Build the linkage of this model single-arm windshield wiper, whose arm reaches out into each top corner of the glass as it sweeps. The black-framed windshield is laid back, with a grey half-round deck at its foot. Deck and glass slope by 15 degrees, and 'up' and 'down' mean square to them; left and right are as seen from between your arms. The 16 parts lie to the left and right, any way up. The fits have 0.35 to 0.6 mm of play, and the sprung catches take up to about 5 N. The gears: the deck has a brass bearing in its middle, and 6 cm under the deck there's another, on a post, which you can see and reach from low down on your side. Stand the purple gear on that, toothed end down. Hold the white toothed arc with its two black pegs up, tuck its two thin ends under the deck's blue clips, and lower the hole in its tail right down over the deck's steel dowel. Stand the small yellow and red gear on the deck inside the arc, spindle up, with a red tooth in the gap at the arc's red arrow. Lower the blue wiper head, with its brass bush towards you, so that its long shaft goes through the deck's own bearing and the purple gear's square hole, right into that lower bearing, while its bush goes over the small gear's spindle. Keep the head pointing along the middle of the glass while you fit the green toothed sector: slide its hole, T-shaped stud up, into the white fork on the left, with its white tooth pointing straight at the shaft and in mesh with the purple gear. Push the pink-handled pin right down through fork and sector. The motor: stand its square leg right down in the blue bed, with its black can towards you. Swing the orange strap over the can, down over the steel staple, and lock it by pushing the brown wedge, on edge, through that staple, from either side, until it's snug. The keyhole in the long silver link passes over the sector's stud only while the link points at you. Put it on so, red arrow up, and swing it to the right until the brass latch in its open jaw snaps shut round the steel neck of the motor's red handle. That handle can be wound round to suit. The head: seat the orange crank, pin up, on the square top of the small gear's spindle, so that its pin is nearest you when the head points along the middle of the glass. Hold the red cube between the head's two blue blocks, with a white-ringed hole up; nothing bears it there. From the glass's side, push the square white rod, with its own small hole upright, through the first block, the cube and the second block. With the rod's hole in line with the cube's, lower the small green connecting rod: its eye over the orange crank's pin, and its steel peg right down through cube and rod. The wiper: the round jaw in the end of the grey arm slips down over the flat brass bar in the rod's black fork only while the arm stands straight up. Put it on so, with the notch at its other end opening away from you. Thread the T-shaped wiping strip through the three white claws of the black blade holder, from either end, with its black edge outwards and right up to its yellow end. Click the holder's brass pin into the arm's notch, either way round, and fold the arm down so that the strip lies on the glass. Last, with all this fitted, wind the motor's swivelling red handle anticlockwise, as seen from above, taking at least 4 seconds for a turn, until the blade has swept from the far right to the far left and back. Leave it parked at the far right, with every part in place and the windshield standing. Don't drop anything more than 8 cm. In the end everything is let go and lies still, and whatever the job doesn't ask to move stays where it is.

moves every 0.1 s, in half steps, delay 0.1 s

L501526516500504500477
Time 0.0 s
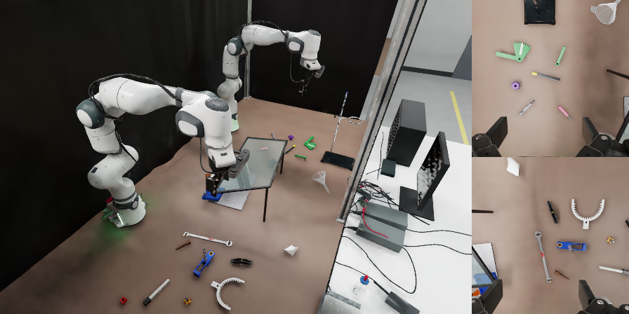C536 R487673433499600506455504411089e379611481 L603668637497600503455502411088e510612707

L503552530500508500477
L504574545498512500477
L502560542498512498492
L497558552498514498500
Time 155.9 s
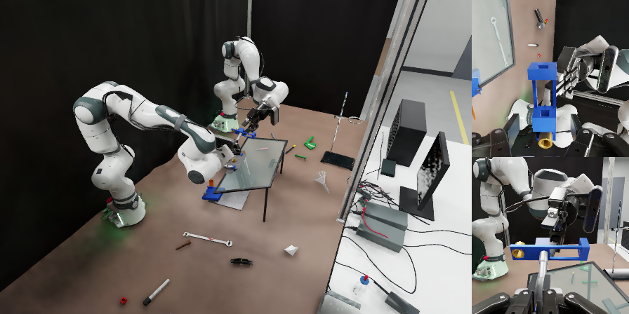C536 R501679526542513590590504457010e372609487 L510674540436534431487407466056e506615691

L500500498500500500460
L500500498500500500468
L500500498500500500471
L500500498500500500471
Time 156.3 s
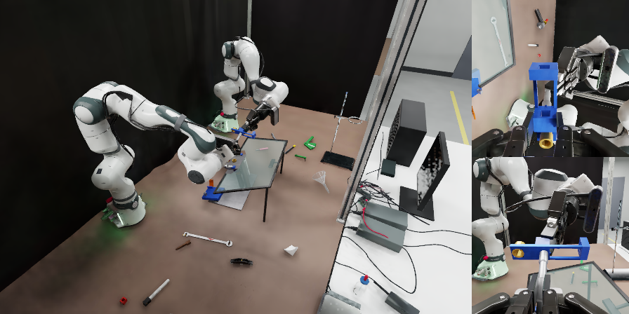C536 R501679526542513590590504457010e372609487 L510674540436534431487407466030e506615691

L500500498500500500471
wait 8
R502500498500500500526
R502500498500500500526
R502500498500500500526
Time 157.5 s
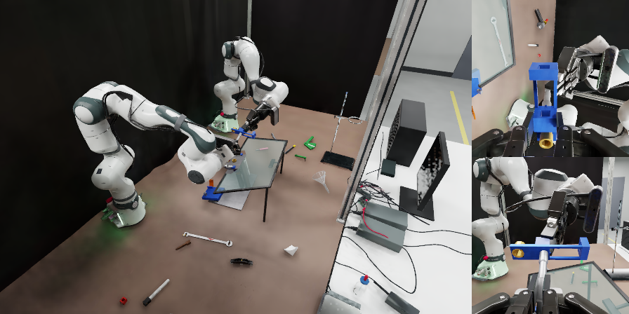C536 R501679526542513590590504457015e372609487 L510674540436534431487407466030e506615691

R500502498500500500516
R500504500
R498506500
R498504500
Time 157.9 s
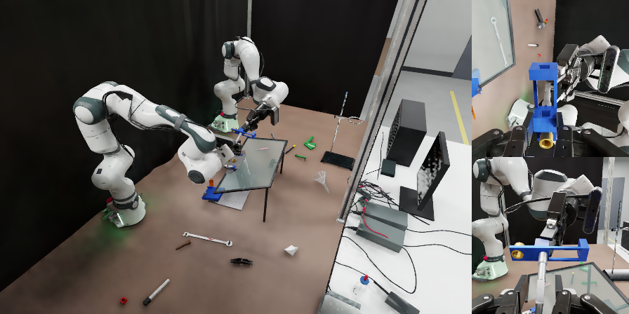C536 R502679526542513590590504457036e372609487 L510674540436534431487407466030e506615691

R498504500
R498504500
R498504500
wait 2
R490498479
R481496464
R476494454
R473494461
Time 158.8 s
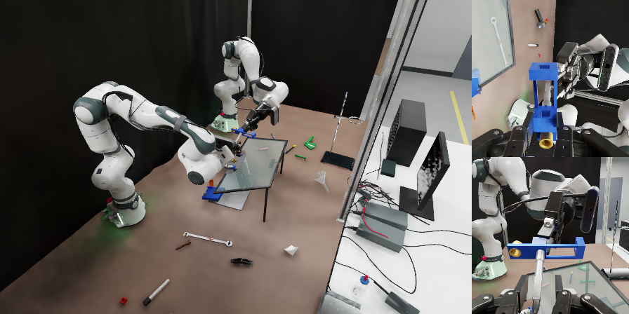C536 R502679523543513589590504456036e372610486 L510674540436534431487407466030e506615691

R469494467
R466494473
R464492475496496500500
R464492475
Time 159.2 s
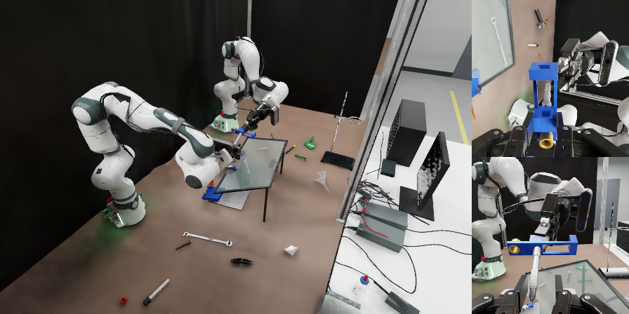C536 R501679518544512589589505455036e372610485 L510673540436534431487407466030e506615691

R464490477
R464488479
R464488481
R463490483
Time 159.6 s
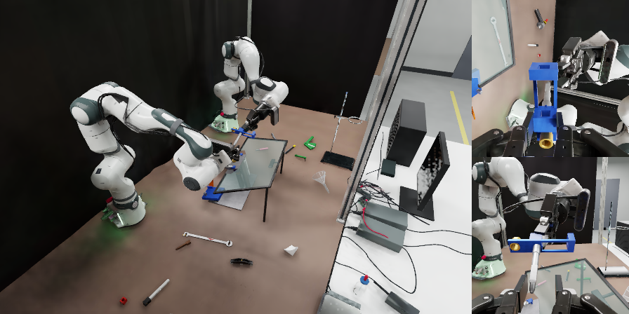C536 R500679515544513589589504455036e371609485 L510673540436534431487407466030e506615691

R467492487
R469492491
R470492495
R472492497
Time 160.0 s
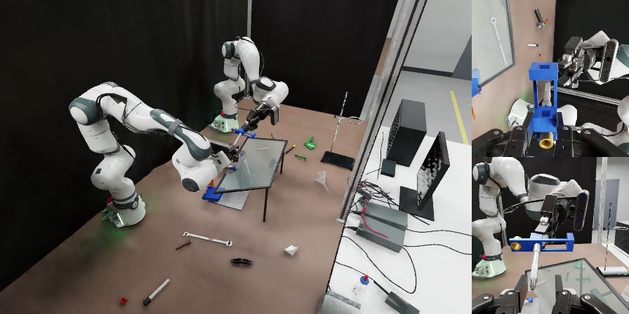C536 R499679514544512589589504455036e370609485 L510673540436534431487407466030e506615691

R472492497
R472492497
R476492496
R482494496
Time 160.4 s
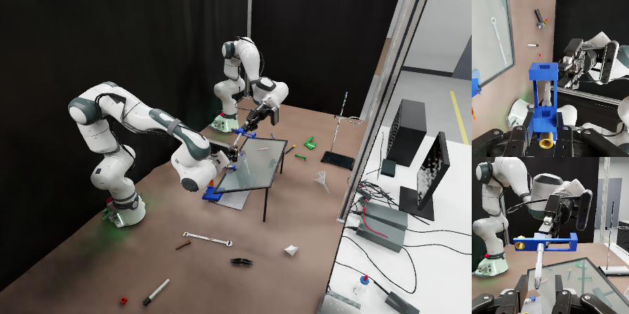C536 R497678513543513589590504456036e369609485 L510674540436534431487407466030e506615691

R490496499
hold
R502502502
R506504503
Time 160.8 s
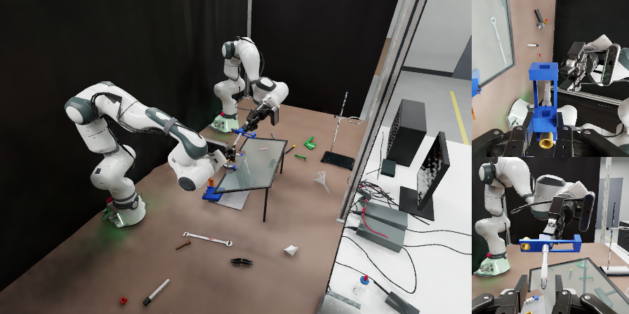C536 R495677513543513589590504456036e367609485 L510674540436534431487407466030e506615691

R506504503
R506504503
R506504501
R506504499
R506504499
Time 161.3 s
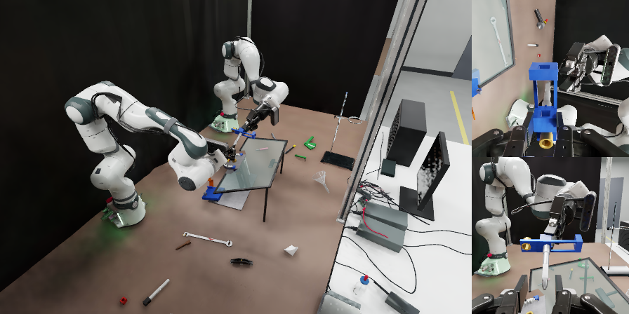C536 R495677513543514589590504457036e367609485 L510674540436534431487407466030e506615691

R506504499
R505510468497506508500 L489506507509498493490
R504514438497510516500 L476510516517496488490
R504516414494516520500 L466514523526494482490
R503510424495514516500 L467504527521494486490
R501506422493514515500 L467500533522494484490
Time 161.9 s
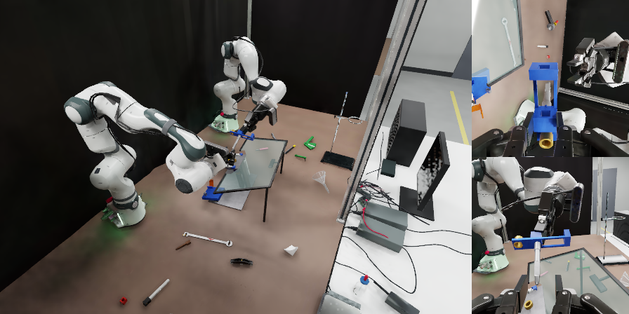C536 R495680506546518587587510452036e367609485 L508676540439542433484410459030e504615691

R499508420492516517500 L468504541524494482490
R498508411490518519500 L467512549528492480490
R496502429493514515500 L472512546522494484490
R491500427493514515500 L472514548522494484490
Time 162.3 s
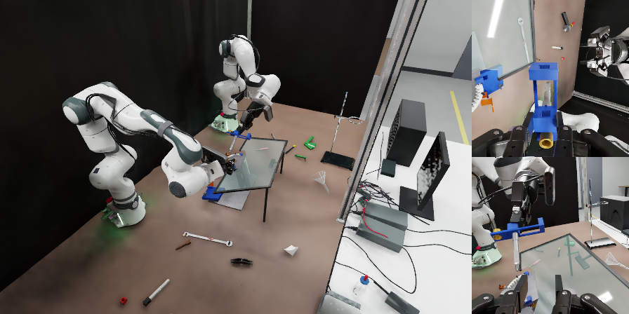C536 R495683493550526583582516445036e366609484 L503677541444554437478417448030e501614692

R487502422492516519500 L473518550524494480490
R484504412490520521500 L471520552528492478490
R486498430493516515500 L476514546522492482490
R482496430493516515500 L476512544522492482490
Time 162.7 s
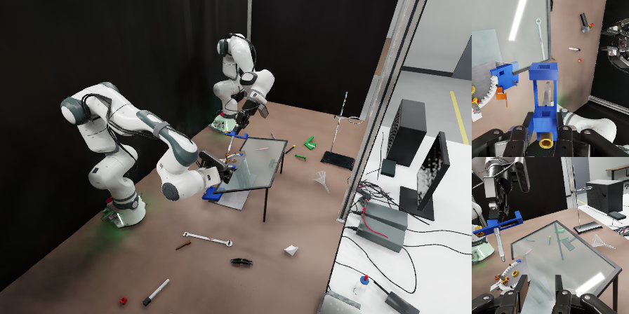C536 R494686481553535577575523438036e365609484 L499679544450565443473426439030e498613694

R479500426492518519500 L480516546524492482490
R476504415490520521500 L480518546528492478490
R480498432493516515500 L482514541522494484490
R478498432493516515500 L482510539522494484490
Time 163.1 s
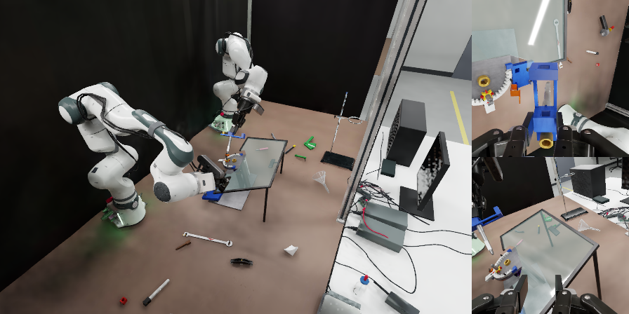C536 R491688470555543571567528431036e364609484 L496681547458575450469436430030e496612695

R475502427492518519500 L485510537524494482490
R471506417490520523500 L484512539530494481490
R478498436493516515500 L487506533524496484490
R476498436493516515500 L487506529524496484490
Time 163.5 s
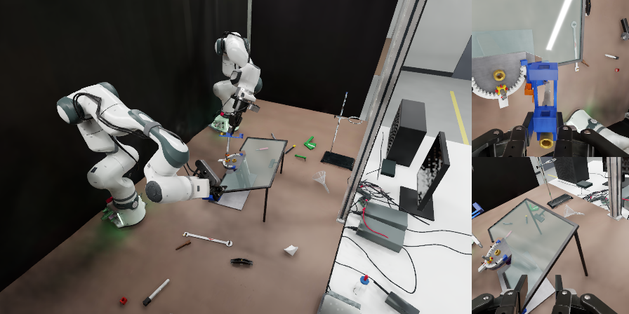C536 R487691459556552564557532425036e363609484 L493683550466584458467447422030e495612696

R472502431492518519500 L492510525526494482490
R467506419492520523500 L492514525530494481490
R475498439493516515500 L493512515523496486490
R474498437493516515500 L495514510523496486490
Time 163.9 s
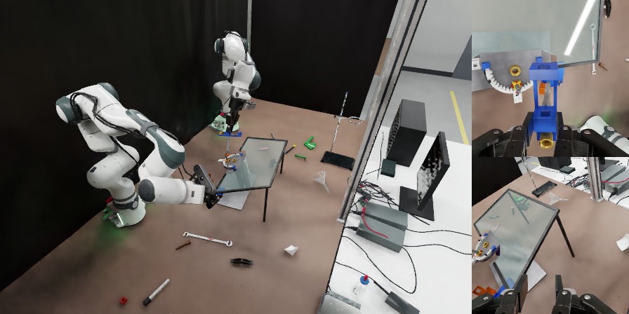C536 R483693448555561557547535419036e362609484 L491684554475591467465460415030e494612695

R470504431492518519500 L499518508526496484490
R465508420490520523500 L499520508530494481490
R475502439493516515500 L498514504523496486490
R476502438493516515500 L498512502523496486490
